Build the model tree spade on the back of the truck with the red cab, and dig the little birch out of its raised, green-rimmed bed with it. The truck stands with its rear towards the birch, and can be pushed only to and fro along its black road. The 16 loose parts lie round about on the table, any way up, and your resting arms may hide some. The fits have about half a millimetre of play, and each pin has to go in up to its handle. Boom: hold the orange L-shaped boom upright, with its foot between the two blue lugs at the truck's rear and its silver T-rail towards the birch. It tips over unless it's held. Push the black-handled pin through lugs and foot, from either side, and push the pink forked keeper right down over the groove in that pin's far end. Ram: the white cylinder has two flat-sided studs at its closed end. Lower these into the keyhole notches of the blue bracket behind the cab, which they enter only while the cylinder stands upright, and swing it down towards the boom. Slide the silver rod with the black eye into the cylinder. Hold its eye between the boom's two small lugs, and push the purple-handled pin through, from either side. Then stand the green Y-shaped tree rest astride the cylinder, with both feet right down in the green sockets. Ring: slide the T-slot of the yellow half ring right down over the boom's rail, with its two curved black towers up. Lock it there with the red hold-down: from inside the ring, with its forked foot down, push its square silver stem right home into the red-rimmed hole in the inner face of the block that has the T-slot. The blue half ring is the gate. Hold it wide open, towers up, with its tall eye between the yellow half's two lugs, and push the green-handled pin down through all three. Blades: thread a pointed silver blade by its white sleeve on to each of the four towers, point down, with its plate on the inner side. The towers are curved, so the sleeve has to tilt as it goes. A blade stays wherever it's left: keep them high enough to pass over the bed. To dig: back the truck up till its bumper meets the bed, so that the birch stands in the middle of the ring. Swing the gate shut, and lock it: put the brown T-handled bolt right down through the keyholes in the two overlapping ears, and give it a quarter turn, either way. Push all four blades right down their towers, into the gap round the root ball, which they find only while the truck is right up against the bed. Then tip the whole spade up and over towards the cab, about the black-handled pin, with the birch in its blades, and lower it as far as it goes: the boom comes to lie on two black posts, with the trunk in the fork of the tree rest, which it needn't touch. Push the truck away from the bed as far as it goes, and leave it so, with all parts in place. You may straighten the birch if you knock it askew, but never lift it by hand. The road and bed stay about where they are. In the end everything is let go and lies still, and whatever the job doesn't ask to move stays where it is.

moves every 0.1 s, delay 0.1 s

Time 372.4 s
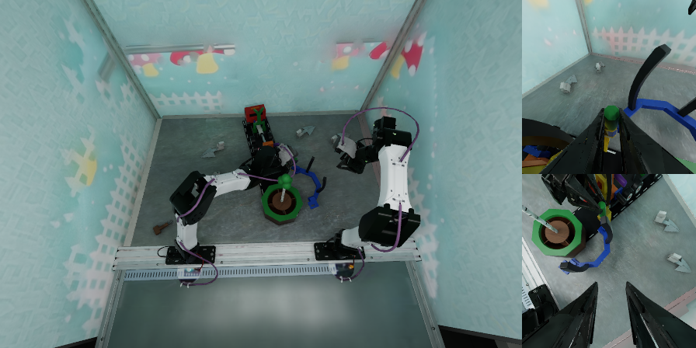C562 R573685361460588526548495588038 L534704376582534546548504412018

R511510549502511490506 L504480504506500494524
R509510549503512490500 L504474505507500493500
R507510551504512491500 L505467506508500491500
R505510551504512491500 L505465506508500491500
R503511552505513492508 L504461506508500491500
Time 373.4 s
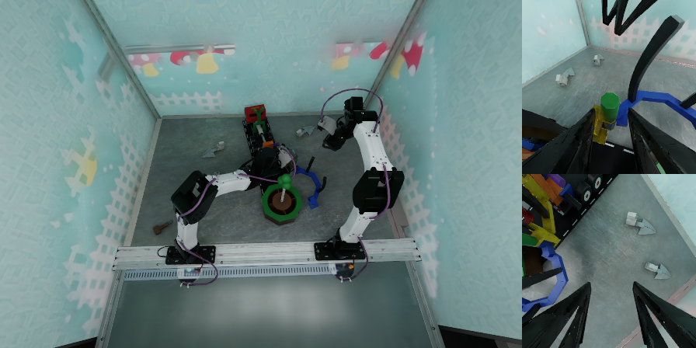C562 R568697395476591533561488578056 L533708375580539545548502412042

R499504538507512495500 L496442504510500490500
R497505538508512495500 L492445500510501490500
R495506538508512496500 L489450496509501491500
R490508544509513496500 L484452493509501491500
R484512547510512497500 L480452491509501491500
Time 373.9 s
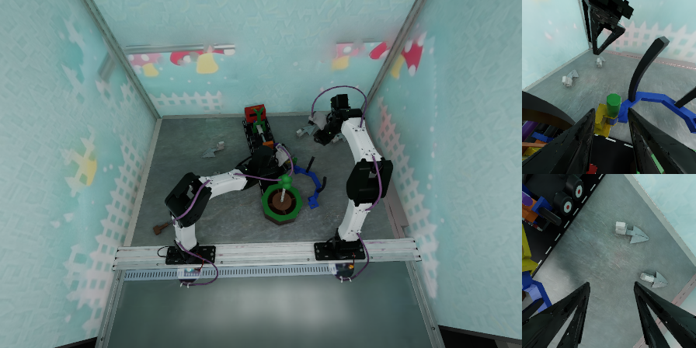C562 R562703407481590538567484572057 L529704374580538546549503413042

R484514546510513497500 L478452490509502490500
R486511543510513498500 L479455490509502490500
R488507541511513498500 L474460488509502490500
R489506539511512498500 L470465485509502490500
R491505534510512498500 L469466485510502490500
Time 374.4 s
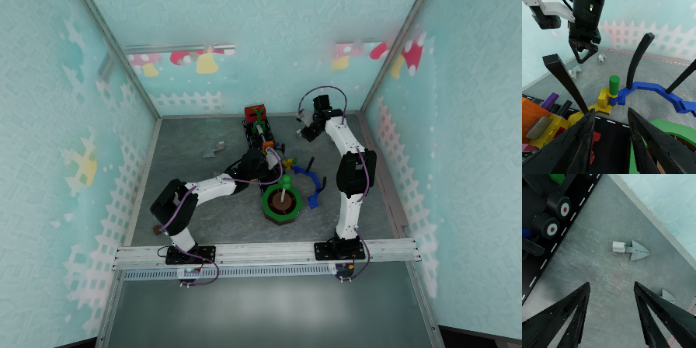C562 R552712419484589543573481566057 L519703369579540546550502413042

R492505533510511499500 L469460484511505491500
R494506531510510499500 L471455483512508492500
R499501526509509498500 L481455487512508492500
R502499523508508498500 L485461478508513498505
R504497520508507498500 L488469469504517503505
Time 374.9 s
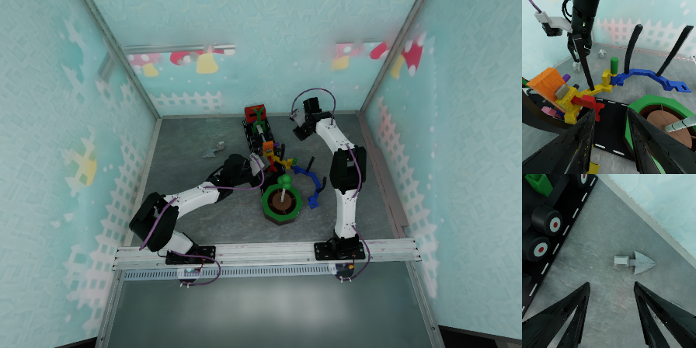C562 R546718425486587547577479561057 L505701363580539545547503412043

R506494518507506498500 L484477460500520507505
R506493515506505498500 L481476456499521506500
R507493512506504497500 L485474463500519503500
R507493511505504497500 L485474463499518501500
R507493510505504497500 L483475463498517500500
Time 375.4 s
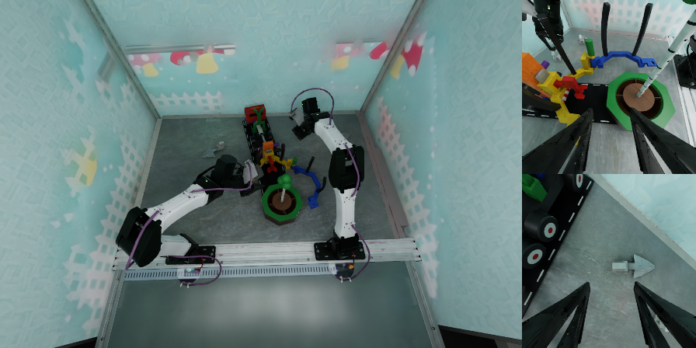C562 R546719427486586549578479559057 L497702349581553526530500405048

R507493510505504497500 L481475461497517499500
R507493510505504497500 L480473459496516497505
R507493510505504497500 L480473458495515495505
R507493510505504497500 L479473458493515494500
R507493510505504497500 L487474469496512493500
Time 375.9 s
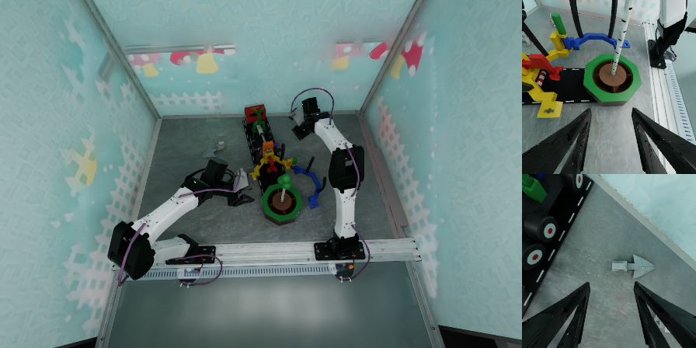C562 R546719428487586550578478559057 L487703335579560507517489402052

R506493509505504498500 L487475468495510491500
R504494507504503499500 L486473466494509489500
R503496504 L481472462492508487500
R502498502 L487475469494507488500
R501498501 L486478467491505486505
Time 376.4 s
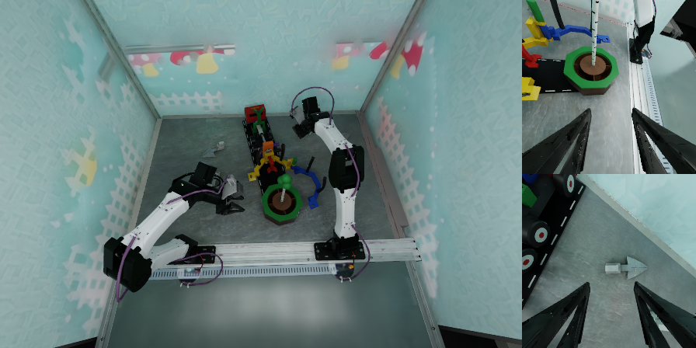C562 R547717430490584553579475556057 L480700324581559496511478403052

L484478465489503483505
L484477469490501483500
L485472473493497479500
L487470478495494477500
L486471489499489475500
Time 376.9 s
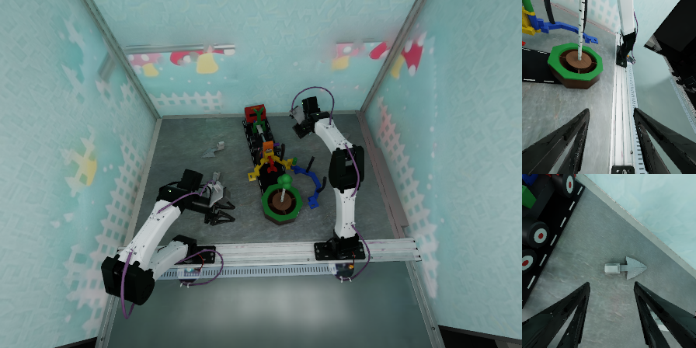C562 R547717430490584554579474555057 L471697314587548490511462408057

L486470497504486475500
L488471506511486478500
L489474511515487482500
L494477509515492486500
L495478509517494490500
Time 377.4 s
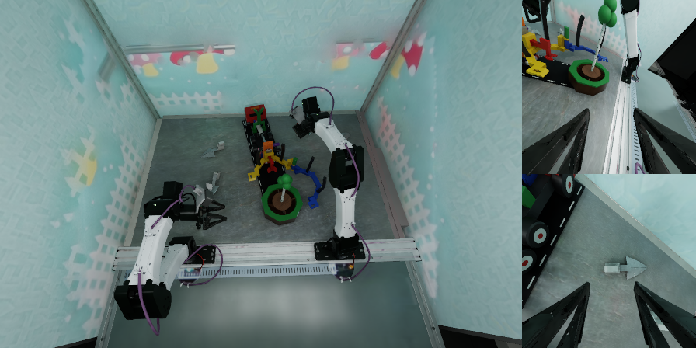C562 R547717430490584554580474555057 L464693314594531512524462411057

L496480509517495492500
L495480511518495493500
L497482509516497494500
L498482509516498495500
L497482509516498496500
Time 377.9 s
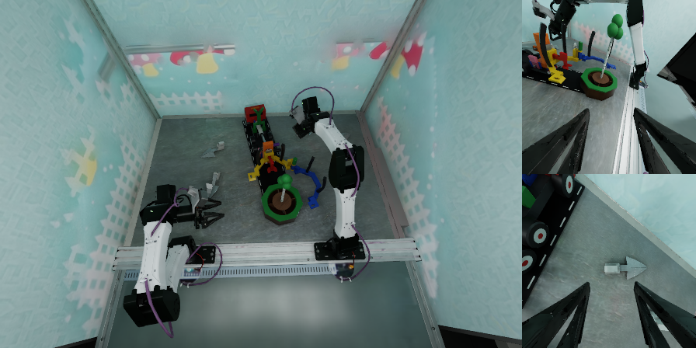C562 R547717430490584554580474555057 L462692317593527523531470410057

L497482509517497496500
L497482509516498496500
L498482508516499497500
L499482506513500497500
L500483505512501496500
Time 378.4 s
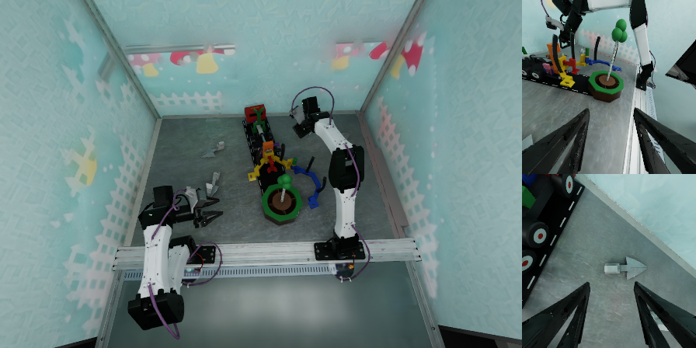C562 R547717430490584554580474555057 L460691319592526529535478409057

L501483503511501496500
L501483503511501496500
L501483502510501496500
L501484502509502496500
L501485502508502496500
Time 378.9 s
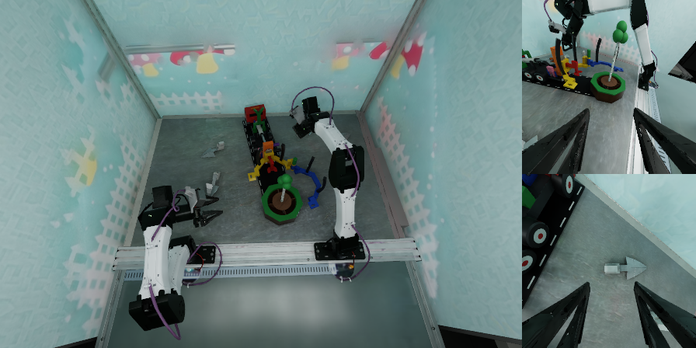C562 R547717430490584554580474555057 L460691320592526531536481409057

L501485501508502496500
L502484501507502495500
L502484501507502495500
L502484501507502495500
L502484501507502495500
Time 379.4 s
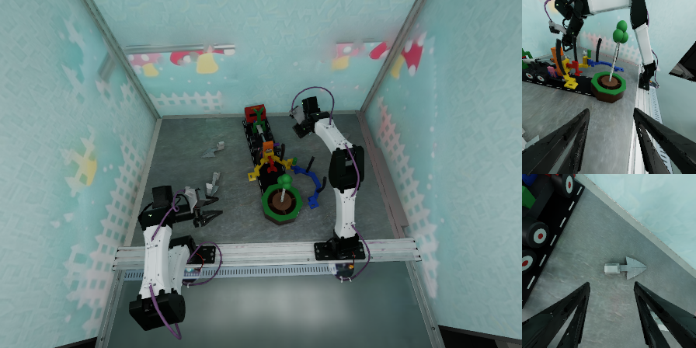C562 R547717430490584554580474555057 L460691320591526531536482409057

L502484501507502495500
L502484501507502495500
L502484501507502495500
L502484501507502495500
L501485501507501496500
L501488502506501497500
L500491501505500499500
L500493501504500500500
